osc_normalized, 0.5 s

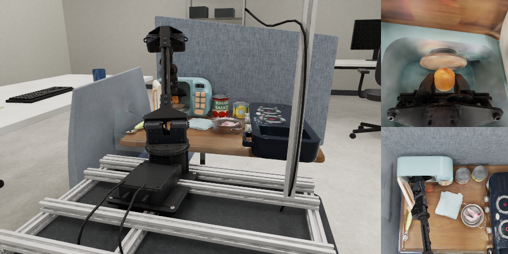R 503 169 67, 77 20 -61, -26 97 -1, 28. Camera -559 -235 293, 91 29 -30, 30 -95 -1

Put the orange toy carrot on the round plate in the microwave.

[0.004, 0.011, 0.000, 0.004, -0.003, -0.001, -0.58]
